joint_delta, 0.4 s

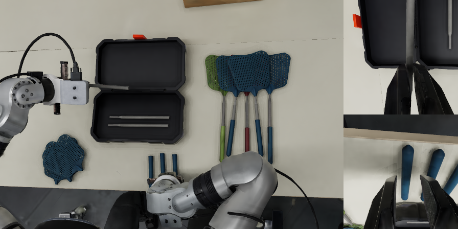R joints -83 -46 108 -46 -46 24 74, 174 -57 27, 26 2 -97, -8 100 0, 26. L joints -91 67 -73 12 -24 15 -59, 382 135 162, 33 -39 -86, -91 10 -40, 7. Camera 145 -201 864, 22 17 -96, 2 -98 -17

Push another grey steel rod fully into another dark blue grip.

R525517522533474507485501 L500500500500500500500493
